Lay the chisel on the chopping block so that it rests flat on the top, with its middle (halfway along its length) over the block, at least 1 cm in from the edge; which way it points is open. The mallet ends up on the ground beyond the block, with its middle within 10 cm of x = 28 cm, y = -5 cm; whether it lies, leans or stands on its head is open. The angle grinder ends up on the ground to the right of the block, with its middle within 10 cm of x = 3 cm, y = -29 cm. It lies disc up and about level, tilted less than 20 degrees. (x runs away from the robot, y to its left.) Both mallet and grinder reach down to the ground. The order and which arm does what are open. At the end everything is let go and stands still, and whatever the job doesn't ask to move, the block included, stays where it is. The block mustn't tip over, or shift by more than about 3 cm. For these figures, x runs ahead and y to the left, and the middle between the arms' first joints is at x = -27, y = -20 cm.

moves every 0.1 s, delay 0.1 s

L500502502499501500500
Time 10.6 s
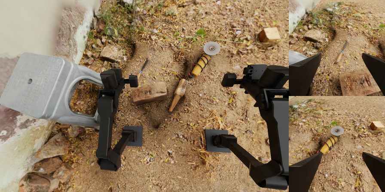C574 R596648315503563578600499496086 L448646321503561579600500496086

L502509509496502501500
L503518518493504503500
L504529526490507505500
L505539532488509505500
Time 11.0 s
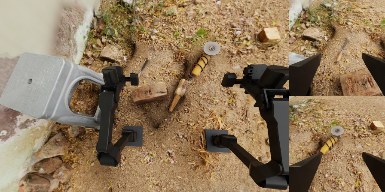C574 R596648315503563578600499496086 L448652326504567574600502492086

L505547535486510505500
L504555535485511505500
L504561533484512505500
L504566530484512504500
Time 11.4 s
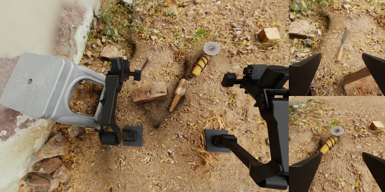C574 R596648315503563578600499496086 L450673339508581558597506477086

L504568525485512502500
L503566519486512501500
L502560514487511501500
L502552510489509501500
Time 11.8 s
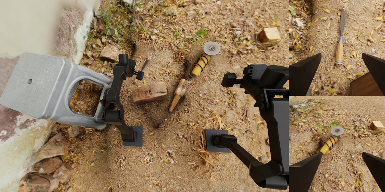C574 R596648315503563578600499496086 L451700347514592538592502460086

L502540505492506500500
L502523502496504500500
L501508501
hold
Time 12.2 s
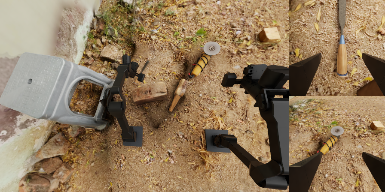C574 R596648315503563578600499496086 L451714348516595527588499453086

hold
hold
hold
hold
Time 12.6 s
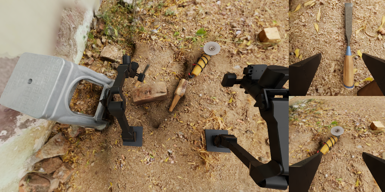C574 R596648315503563578600499496086 L452714349516595527588499453086

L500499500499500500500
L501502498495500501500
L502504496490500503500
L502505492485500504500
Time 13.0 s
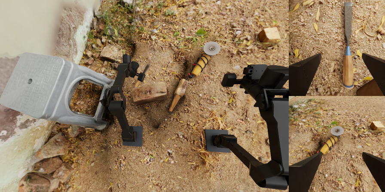C574 R596648315503563578600499496086 L452715348516596523588497453086

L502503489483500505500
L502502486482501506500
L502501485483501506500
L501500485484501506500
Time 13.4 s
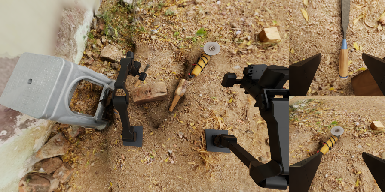C574 R596648315503563578600499496086 L453716344508600501588493453086

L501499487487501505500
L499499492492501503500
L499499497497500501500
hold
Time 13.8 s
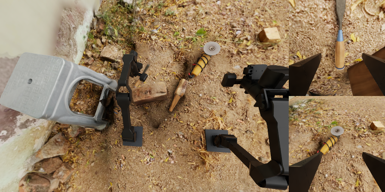C574 R596648315503563578600499496086 L453715339503599486588491453086

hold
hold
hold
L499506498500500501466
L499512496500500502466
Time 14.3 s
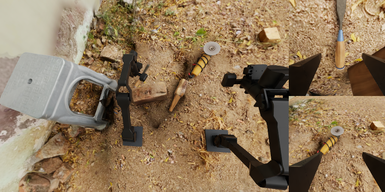C574 R596648315503563578600499496086 L453716339503599485588491453079

L499515495500500502480
L499514495
L499514495500500502500
L499514495
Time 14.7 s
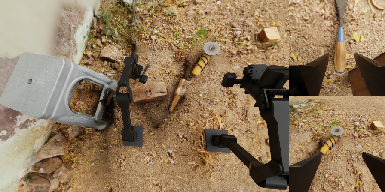C574 R596648315503563578600499496086 L453721337500599485588493453053

L499514495500500502500
L499513496
L499508498500500502460
L500502499500500501460
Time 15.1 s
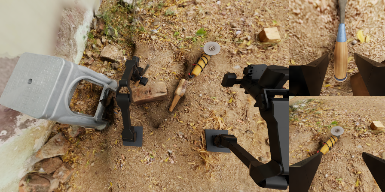C574 R596648315503563578600499496086 L452726336498599486588495453044

L500500500500500500463
L500500500500500500475
L500500500500500500476
L500500500500500500476
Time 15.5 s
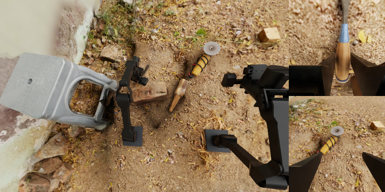C574 R596648315503563578600499496086 L452727336497599486588496453025

L499478505501507499490
L497457511502515498490
L498445508504519497490
L500446501505519498490
L503450491506518499490
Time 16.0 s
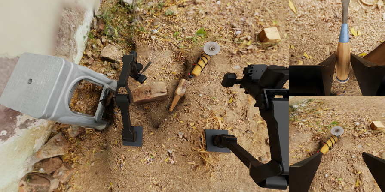C574 R596648315503563578600499496086 L451711338498599489577495437025

L504451484508518499490
L506455475510517500490
L507459471511516500490
L509463464512515500490
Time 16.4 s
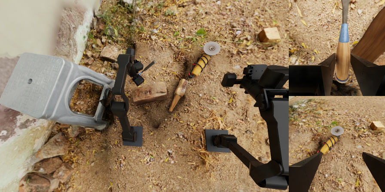C574 R596648315503563578600499496086 L453692332499600502560502420025

L509466460513514499490
L506480475508508499490
L502494491503503499490
hold
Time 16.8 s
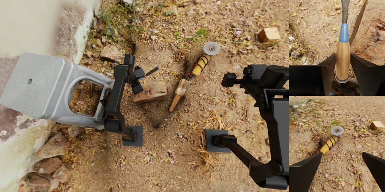C574 R596648315503563578600499496086 L456680320500599515546513412025

hold
hold
hold
L508508482493507503490
L519521447480521507490
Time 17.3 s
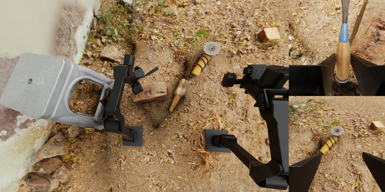C574 R596648315503563578600499496086 L457681320501599515546513412025

L520523438477526508490
L509512463487515505490
L501502492498503502490
hold
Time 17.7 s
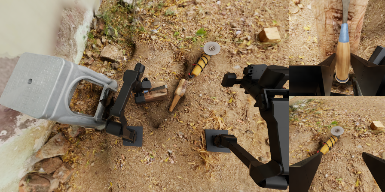C574 R596648315503563578600499496086 L463687302494600493522494403025

hold
hold
L500502499
L499504500
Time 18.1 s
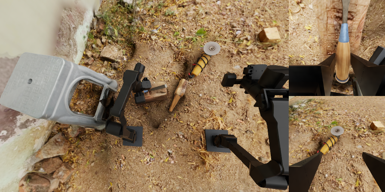C574 R596648315503563578600499496086 L462687302494600494523495403025

L499505500
L500505500
L500505500
L500505500
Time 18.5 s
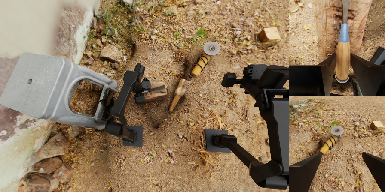C574 R596648315503563578600499496086 L462689302494600493523495403025

L500505500
L500504500
L500504500
L500505500
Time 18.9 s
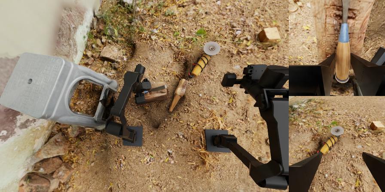C574 R596648315503563578600499496086 L462690302494600494523495403025

L500505500
L500505500
L500500500
L500500500
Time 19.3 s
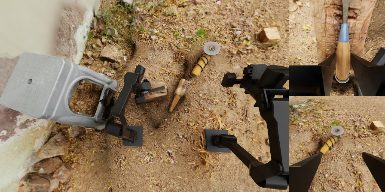C574 R596648315503563578600499496086 L462691302494600494523496403025

hold
hold
L500501500501500500538
L500501500501500500538
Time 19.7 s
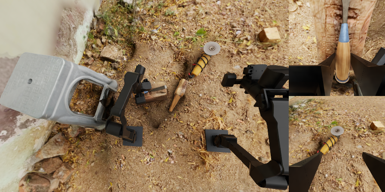C574 R596648315503563578600499496086 L462691302494600494523496403026

L500501500500500500534
L500500500500500500513
hold
hold
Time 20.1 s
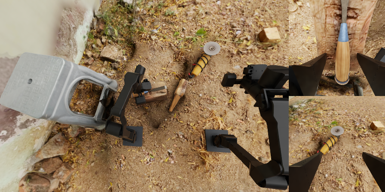C574 R596648315503563578600499496086 L462692302494600494523496403063

hold
hold
hold
L510482503504493497524
L521465505507487494524
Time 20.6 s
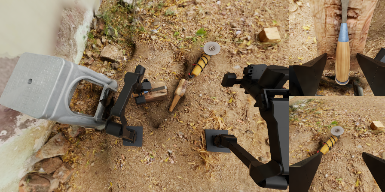C574 R596648315503563578600499496086 L463691303494600495524497403068

L527462507510483494512
L525469504509482496500
L525474504510482497500
L524477503510482498500
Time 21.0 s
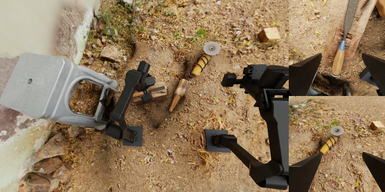C574 R596648315503563578600499496086 L473678305500600507546506411085

L525480503510482499500
L524480503510482500500
L524481502509482500500
L524483501509482501500
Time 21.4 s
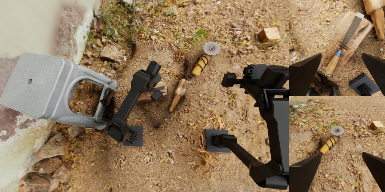C574 R596648315503563578600499496086 L482669306497598521566517427085

L514491501505489501500
L504497500502496500500
hold
hold
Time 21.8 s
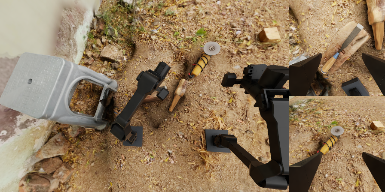C574 R596648315503563578600499496086 L487666306493596527575523438085

hold
hold
L507504504
L526515514503498499500
L551529525507495497500
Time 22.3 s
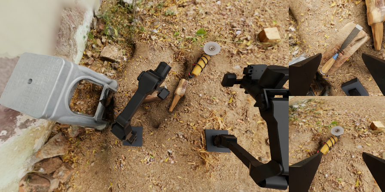C574 R596648315503563578600499496086 L489667307493596527575523438085

L573544529510492495500
L586554524510491493500
L589560514510491491500
L582558503509492491500
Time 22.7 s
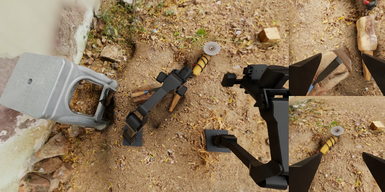C574 R596648315503563578600499496086 L518686317496592538583524449085

L565549496507494492500
L541531495505496495500
L516512499503498497500
L503502501
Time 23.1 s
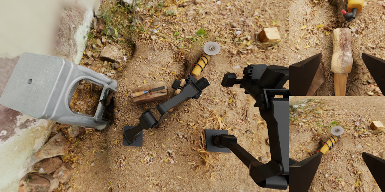C574 R596648315503563578600499496086 L540704315501589546588521457085

hold
hold
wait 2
L499505501
L498511501
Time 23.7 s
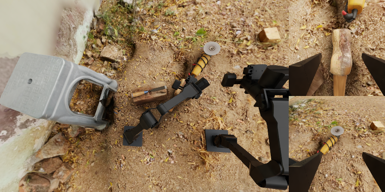C574 R596648315503563578600499496086 L541704316501588547588521458085

L498515501
L498515501500501500500
L499515501
L499511501
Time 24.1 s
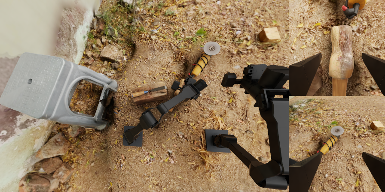C574 R596648315503563578600499496086 L540709316502588547588521458085

L499512500
L498513501500500499500
L497516500
L497516501
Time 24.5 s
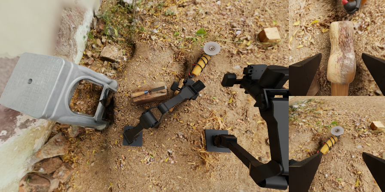C574 R596648315503563578600499496086 L539714316502588547588520457085

L497515501
L498511500
L499505500500500500460
L500501499500500500460
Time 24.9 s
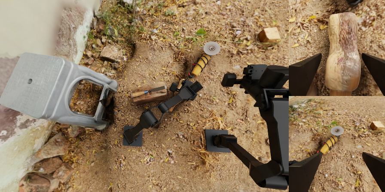C574 R596648315503563578600499496086 L538719316503588547588520458078

L500501500500500500460
L500501499500501500460
L501500500500500500460
L500501500500500500460
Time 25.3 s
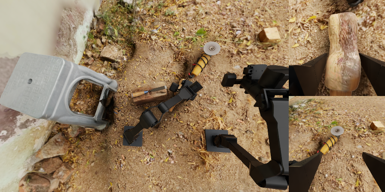C574 R596648315503563578600499496086 L538719316503588547588520457061

L504478497497503502490
L509454494495506504490
L506438500495509503490
L499437507498511503490
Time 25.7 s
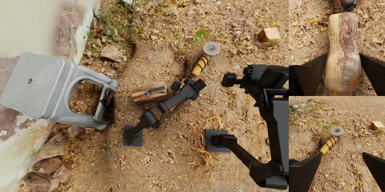C574 R596648315503563578600499496086 L540709315502591542585521451061

L491442517501514501490
L484445522502517501490
L479451528504518499490
L475453531506519498490
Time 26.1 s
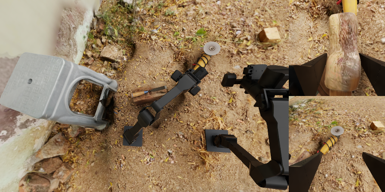C574 R596648315503563578600499496086 L536688322509591540573522435061

L472458534507519496490
L472461536507519495490
L482476522505512497490
L494489507502504499490
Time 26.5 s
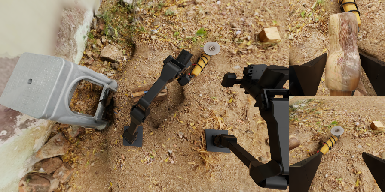C574 R596648315503563578600499496086 L526673335524587542556524420061

L502497498
L501498500
L500497501
L500496501
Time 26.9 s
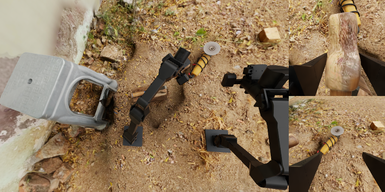C574 R596648315503563578600499496086 L526672336525587542554523419061

L500497501
hold
hold
hold
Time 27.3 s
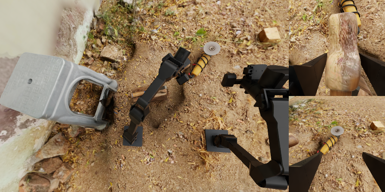C574 R596648315503563578600499496086 L526672336525587542554524420061

L496512513
L481544544498502500490
L458584574495504500490
L435609584494506500490
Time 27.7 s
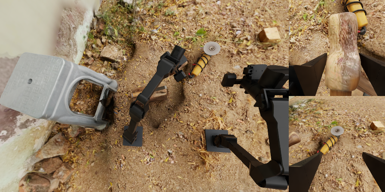C574 R596648315503563578600499496086 L521682347526587541554522419061

L429605569496505498490
L447571541499504498490
L477529515
L499504502
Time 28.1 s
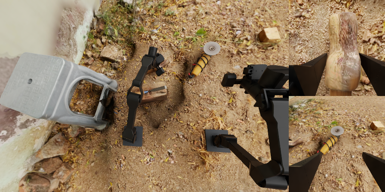C574 R596648315503563578600499496086 L496718369529589535550517415061

L504497499
hold
hold
hold
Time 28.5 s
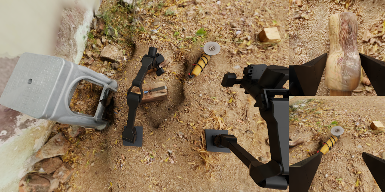C574 R596648315503563578600499496086 L496718369530589535549517414061

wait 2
L501503500
L500504501
L500505500
L500506499
L500506500
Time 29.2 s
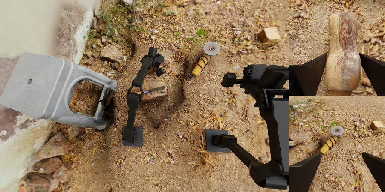C574 R596648315503563578600499496086 L496719369530589535549517414061

L500505500
L500506500
L500505500
L500506500
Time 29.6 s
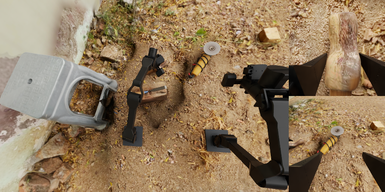C574 R596648315503563578600499496086 L497721369530589535549517414061

L500506499
L500507499
L500508499
L499509498
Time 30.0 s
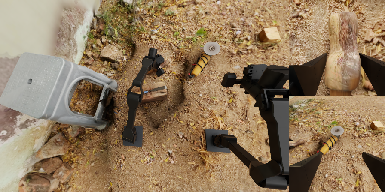C574 R596648315503563578600499496086 L497721370531588536549518415061

L500500500500500500490
L500500500
L500503499
L500503499
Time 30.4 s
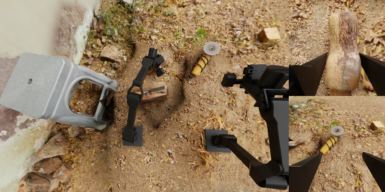C574 R596648315503563578600499496086 L497721370531588536549518415061

L500503499500500500525
L500503499500500500525
L500503499499500500524
L499502499
